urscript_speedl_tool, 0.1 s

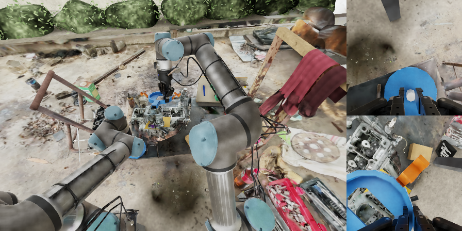R -49 578 585, 1 94 -33, 56 -28 -78, 9. L -274 805 428, 0 100 0, -97 0 26, 21. Camera 924, -1 77 63, 100 2 0

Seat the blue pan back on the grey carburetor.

speedl(in_tool([-0.006, -0.002, 0.003, -0.02, 0.00, -0.04]), a=5) # right
rq_move(254) # right
speedl(in_tool([0.000, 0.000, 0.000, 0.00, 0.00, 0.00]), a=5) # left
rq_move(196) # left
